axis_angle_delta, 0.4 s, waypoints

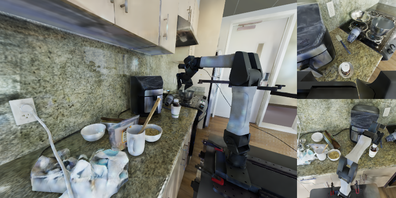R 343 -290 265, 55 -56 -61, -71 -70 0, 55. Camera 127 526 392, 52 -81 -26, -84 -54 2

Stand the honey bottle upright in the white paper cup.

position: -0.1 0.1 -0.3; rotation: 0.75 0.19 -0.64 0.6; gripper: 5.6
